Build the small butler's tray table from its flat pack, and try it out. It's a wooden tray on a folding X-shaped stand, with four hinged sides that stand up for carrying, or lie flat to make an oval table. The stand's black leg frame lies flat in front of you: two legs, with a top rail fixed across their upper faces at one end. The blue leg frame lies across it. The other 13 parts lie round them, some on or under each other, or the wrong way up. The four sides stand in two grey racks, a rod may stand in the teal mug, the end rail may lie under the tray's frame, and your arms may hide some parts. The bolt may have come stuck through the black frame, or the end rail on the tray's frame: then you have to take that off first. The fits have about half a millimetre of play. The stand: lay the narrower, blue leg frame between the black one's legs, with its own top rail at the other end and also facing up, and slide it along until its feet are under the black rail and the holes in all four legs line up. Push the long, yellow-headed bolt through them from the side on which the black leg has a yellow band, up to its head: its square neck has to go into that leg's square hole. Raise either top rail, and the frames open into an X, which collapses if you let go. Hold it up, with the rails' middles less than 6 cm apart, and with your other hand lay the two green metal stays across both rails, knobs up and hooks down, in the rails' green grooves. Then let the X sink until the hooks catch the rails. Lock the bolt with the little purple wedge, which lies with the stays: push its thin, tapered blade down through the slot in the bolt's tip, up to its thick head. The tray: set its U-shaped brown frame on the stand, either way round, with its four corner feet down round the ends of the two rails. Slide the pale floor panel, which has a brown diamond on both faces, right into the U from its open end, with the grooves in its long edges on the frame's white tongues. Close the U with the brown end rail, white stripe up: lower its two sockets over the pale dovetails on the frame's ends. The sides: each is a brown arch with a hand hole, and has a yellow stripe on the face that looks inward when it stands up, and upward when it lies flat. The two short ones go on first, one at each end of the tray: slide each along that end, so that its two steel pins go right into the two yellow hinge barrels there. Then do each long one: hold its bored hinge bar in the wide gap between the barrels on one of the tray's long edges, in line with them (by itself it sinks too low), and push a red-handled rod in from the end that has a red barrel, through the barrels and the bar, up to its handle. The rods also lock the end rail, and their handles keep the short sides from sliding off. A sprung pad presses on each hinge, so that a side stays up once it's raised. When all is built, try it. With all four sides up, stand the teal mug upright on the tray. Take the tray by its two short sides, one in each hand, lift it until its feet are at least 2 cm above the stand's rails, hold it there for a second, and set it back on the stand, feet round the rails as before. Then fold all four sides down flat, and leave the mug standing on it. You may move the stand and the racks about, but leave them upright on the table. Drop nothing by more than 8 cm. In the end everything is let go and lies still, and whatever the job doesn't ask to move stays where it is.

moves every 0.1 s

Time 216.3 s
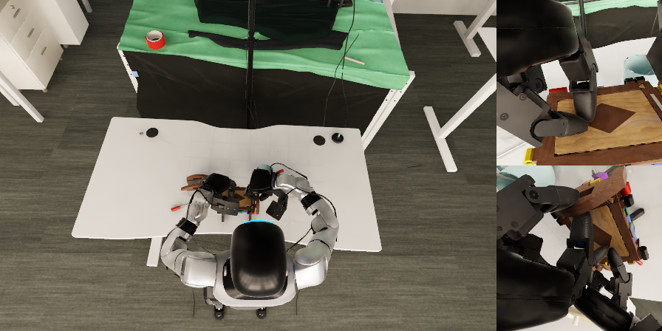C560 R520742357498600500400498497010e569714324 L490750359518598497444508417000e452727304

L499505498
L499504498
L499504498
R500501501 L499504498
R500501502 L499504498
R500501504 L499504498
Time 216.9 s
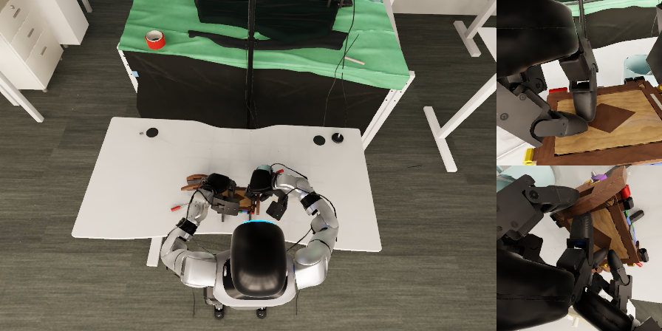C560 R520742357498600499400498497010e569714324 L490750359518598497444508417000e452727304

R499499505 L499504498
R499499506 L499504498
R500499507 L499504498
R500499507 L499504498
